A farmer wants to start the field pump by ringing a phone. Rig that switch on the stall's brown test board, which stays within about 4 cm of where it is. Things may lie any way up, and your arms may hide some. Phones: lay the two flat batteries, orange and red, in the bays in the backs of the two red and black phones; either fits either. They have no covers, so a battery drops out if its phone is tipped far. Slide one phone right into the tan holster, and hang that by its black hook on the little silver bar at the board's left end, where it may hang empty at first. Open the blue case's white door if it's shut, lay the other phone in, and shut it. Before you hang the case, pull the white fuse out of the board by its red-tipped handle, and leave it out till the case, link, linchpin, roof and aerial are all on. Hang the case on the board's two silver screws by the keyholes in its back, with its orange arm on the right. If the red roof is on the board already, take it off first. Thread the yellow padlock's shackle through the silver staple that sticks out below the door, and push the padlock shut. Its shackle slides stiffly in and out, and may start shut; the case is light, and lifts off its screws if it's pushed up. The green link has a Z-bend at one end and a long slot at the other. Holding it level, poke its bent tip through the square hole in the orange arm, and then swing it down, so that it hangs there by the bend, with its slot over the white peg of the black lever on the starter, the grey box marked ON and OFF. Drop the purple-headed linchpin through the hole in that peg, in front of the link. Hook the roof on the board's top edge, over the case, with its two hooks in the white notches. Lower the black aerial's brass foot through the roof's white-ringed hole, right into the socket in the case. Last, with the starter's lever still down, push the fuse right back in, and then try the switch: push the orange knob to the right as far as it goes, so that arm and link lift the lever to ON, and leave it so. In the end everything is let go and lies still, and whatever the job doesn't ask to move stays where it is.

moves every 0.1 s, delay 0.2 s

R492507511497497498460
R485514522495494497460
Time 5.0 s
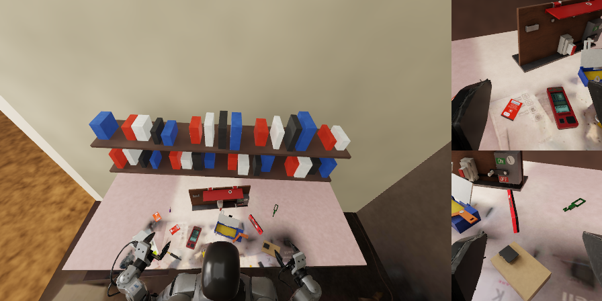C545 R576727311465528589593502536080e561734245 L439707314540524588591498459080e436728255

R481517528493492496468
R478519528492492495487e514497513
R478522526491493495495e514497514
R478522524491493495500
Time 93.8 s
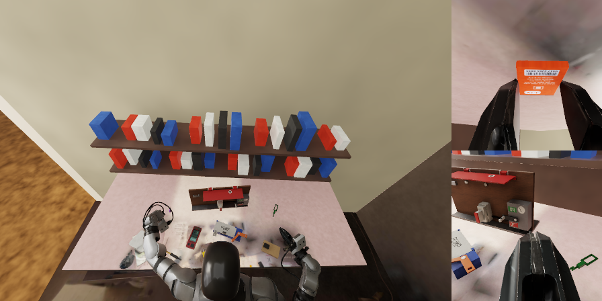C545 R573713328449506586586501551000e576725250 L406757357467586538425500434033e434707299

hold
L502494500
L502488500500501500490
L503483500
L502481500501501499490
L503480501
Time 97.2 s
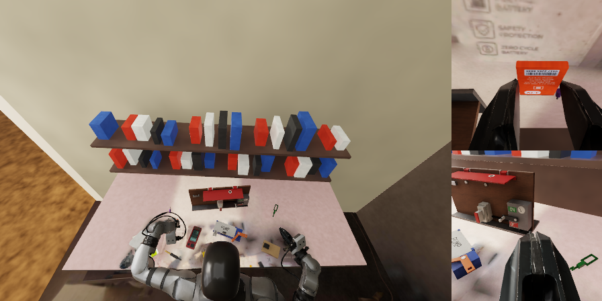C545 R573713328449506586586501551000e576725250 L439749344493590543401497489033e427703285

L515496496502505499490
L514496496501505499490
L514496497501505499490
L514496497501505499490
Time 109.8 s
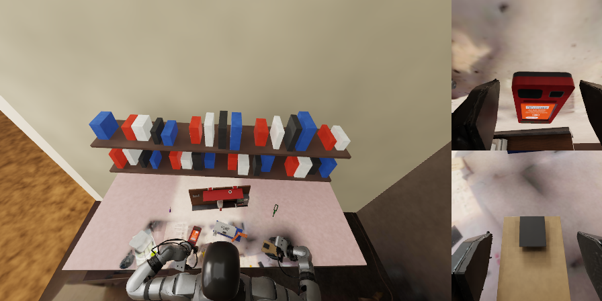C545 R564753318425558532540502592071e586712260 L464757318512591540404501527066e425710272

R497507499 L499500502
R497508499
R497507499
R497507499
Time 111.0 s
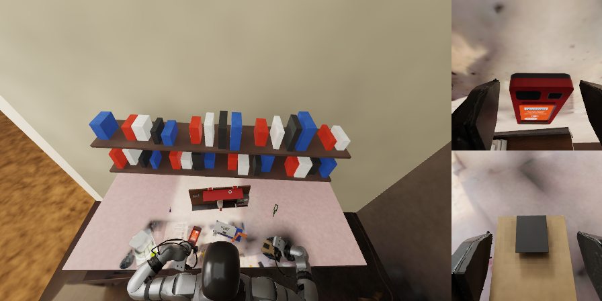C545 R562757319425558532541502591071e585715261 L463758319511591541404500527066e426712272

R498503498
R498503498
R498502498
hold
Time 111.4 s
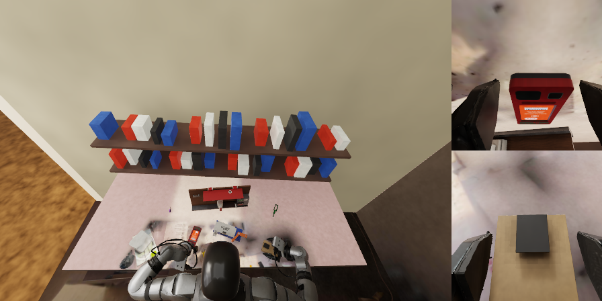C545 R562757319425558532540502591071e585715261 L463758319511591541404500527066e426713272

hold
hold
R500500500500501500471 L500500500501500499469
R500500500500501500471 L500500500501500499469
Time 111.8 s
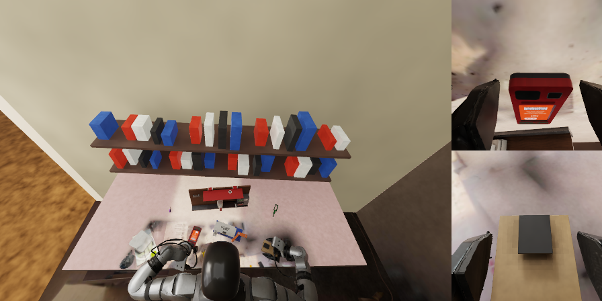C545 R562757319425558532540502592071e585715261 L463758319511591541404499527066e426713272

R500500500500500500483 L499500500501500500482
R501500500500500500488 L500500500500501501488
R501500501500500500488 L501500500500501500488
R501500501500501500488 L501500500500500500488
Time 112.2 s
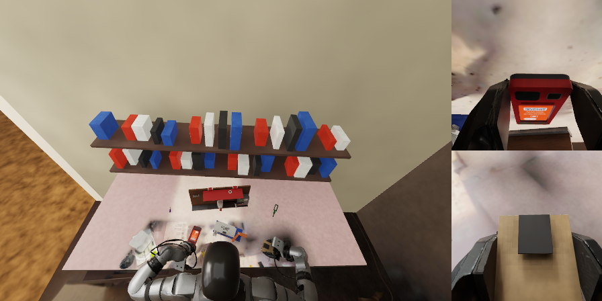C545 R562757319425558532540502592054e585715261 L463758319511590541404500527047e426713272

hold
hold
hold
hold
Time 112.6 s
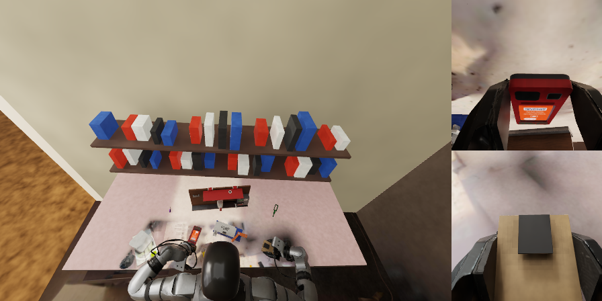C545 R562757319425558532541502591054e585715261 L463758319511590541404500527047e426713272

R499494500 L500494501
R499488500500499500490 L500489502501500500490
R498482501 L501484503
R498480503 L501483505502500500490
R497480503501499501490 L501483505
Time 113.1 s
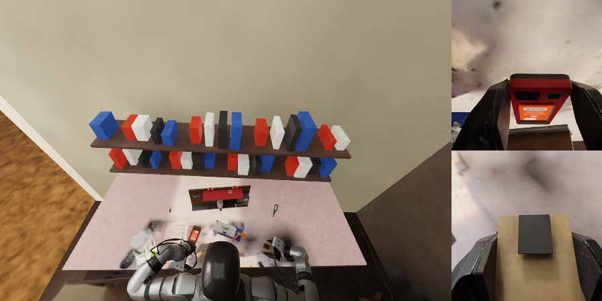C545 R562755318425559531540503592054e585713260 L463755319511590541404499527047e425710273

R498482503 L501485504
R495486504500497500490 L501491509503500500490
R492490505499495500490 L501496514505501501490
R489492505499494500490 L500499518506501502490
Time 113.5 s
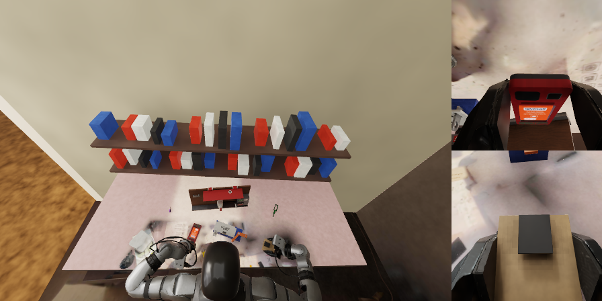C545 R561750319425558531539503592054e586710261 L463751320511590543404498528047e425707274

R489494502498493500490 L499502517505500503490
R489494502498493500490 L499503517504500503490
R489493503498493500490 L498503517504500503490
R493496501499496500490 L497503511503500502490e503511506
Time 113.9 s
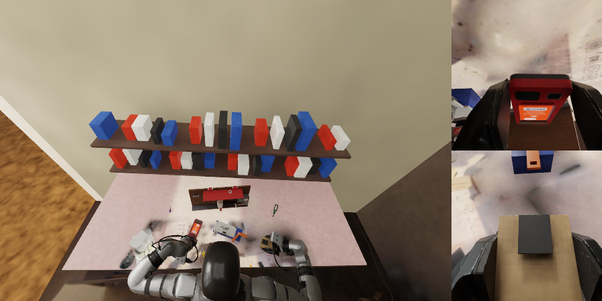C545 R558748321423559525533503594054e587710264 L464750326510587549405494530047e425708277

R492496501499495500490 L499502510503502502490e503511506
R489494502499493500490 L501500514504504502490
R486493503499491499490 L501498519506505503490
R486494502499491499490e501493514 L503500517504505503490
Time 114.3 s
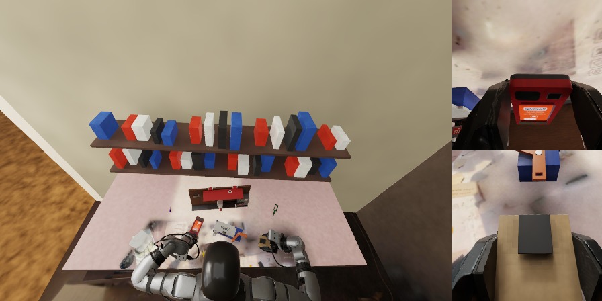C545 R554746322421559518525505597054e587709267 L465750331509584554406490532047e427712281

R487496502499492498490e500493514 L503500517505505503490
R490496501499494499490 L501500512503503502490
R489496502500494500490 L501500509502504502490
R488494502501493500490 L504497510502506502490
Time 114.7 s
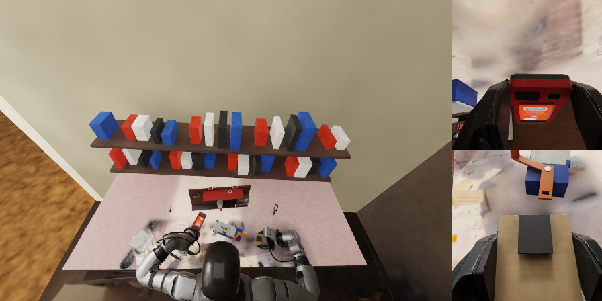C545 R550744323421560510516505599054e587708272 L467750336511581557408487537047e429714284

R485493503501492500490 L507496512503507501490
R485495502501492499490 L506497511503507501490
R485495503501492499490 L505497511503507502490
R489497502501494499490e499495511 L503497509502505502490
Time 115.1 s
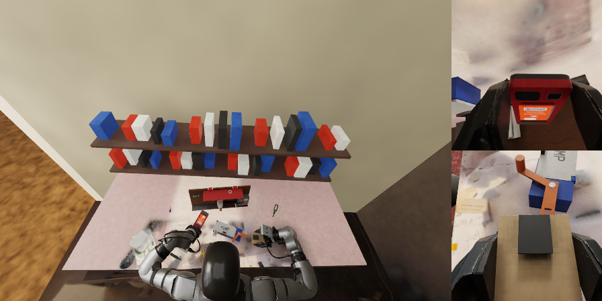C545 R545742324420560504508504600054e587708275 L469750339514580558411485543047e430715287

R489496502501494499490e499493511 L504496508501505501490
R487495501501494499490 L505496506500506501490
R484493503501493500490 L506496506501506501490
R484493502501493500490 L505496506501506501490
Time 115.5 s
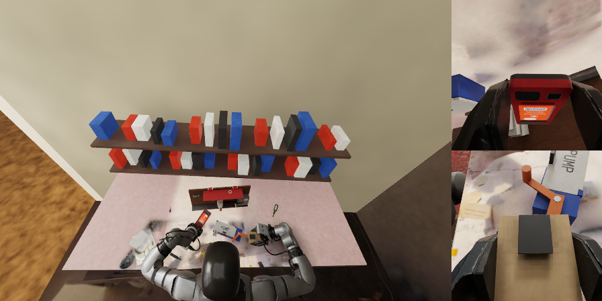C545 R541741325421561497500504600054e586708280 L471749341518580558415483549047e431716289

R485494503501493499490 L505496506501506501490e500492506
R486494502502493499490 L506495507501507501490e500490507
R489496502501495499490 L504496505501504501490
R489496502501495498490 L504496504500504500490
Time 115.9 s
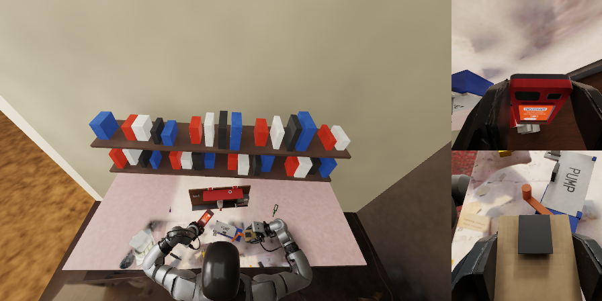C545 R535739326421561492492503600054e585708284 L473749342522580556420482557047e432715291

R487494502501495498490e496492513 L503495504500504500490
R485493502502494498490e495490514 L504494504500505501490
R485493501501494498490 L504494504500505501490
R484493501501494498490 L505495503500506500490e500489505
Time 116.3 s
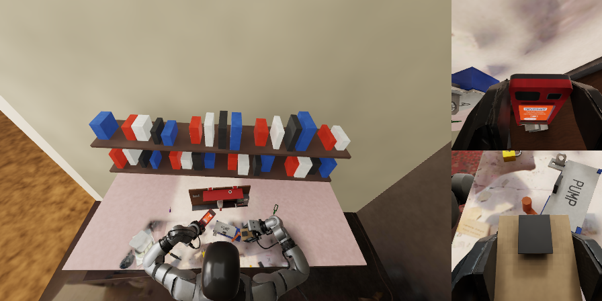C545 R531737326423563487485502599054e583708288 L475748342525580554423483562047e432713293

R484493501500494498490 L505495503499506500490e499487505
R485494502501494498490 L505495503500505500490
R491496503501497498490 L509493500498508500490
R497498503 L509491498497511501490
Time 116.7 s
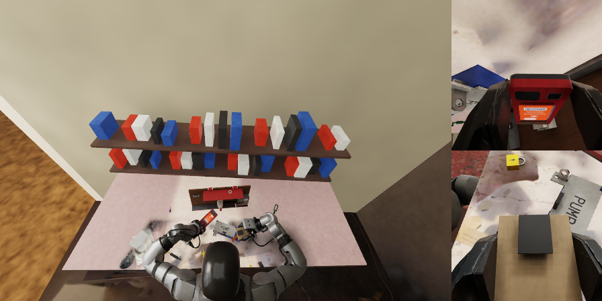C545 R525735327425564482478502598054e581706293 L477747342528582550429483568047e432710295

R500498503 L509489497496512501490
R500497503e501491502 L508491493495511501490e501484506
R500497503e501490502 L507491491495510500490e499482504
R499496502 L508492489495510500490
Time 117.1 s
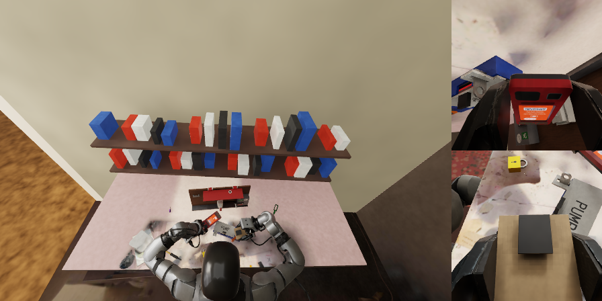C545 R524735327427565480477504597054e580706295 L481745340534584542439486578047e433707297

R499498502 L509494490495508499490
R499498502 L506492491497507499490
R499498502 L505492490497508499490e498486498
L505491489497508499490e497484496
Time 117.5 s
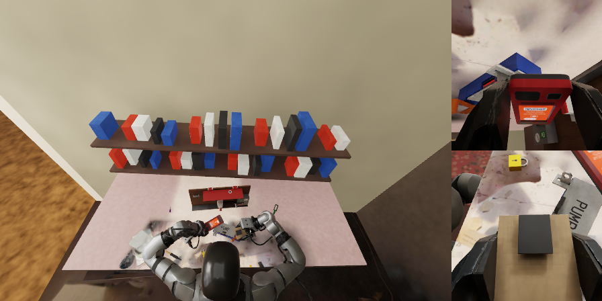C545 R524735327427565480476503597054e580704295 L483743336538587532448491585047e433702298

L506491489497508498490
L507494489497507498490
Re501493500 L505494490499507498490
Re501492500 L504493491500506498490
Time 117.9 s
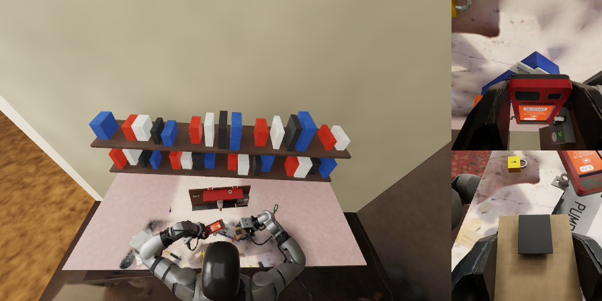C545 R524734327427565480476502597054e580703295 L485741330542588522457497590047e432698297

L504493490501506498490
L505493491501506497490
L504494492500505497490
L504494494501505498490
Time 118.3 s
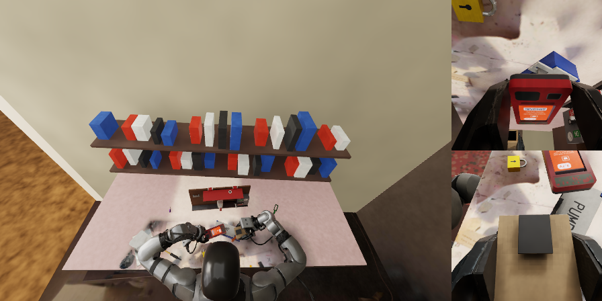C545 R524734327427565480476502597054e580702295 L485740325544588517465500594047e431697296

L503494495501504498490
L502495498501503499490e499493496
L504495500e500494499
L506496501501501499490
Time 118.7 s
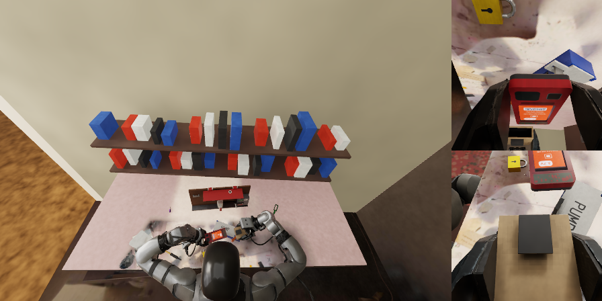C545 R524735327427565480476503597054e580702295 L486739322546588514470501595047e430696294

L507498499
L507497500501501499490
L506496501501501499490
L506496501
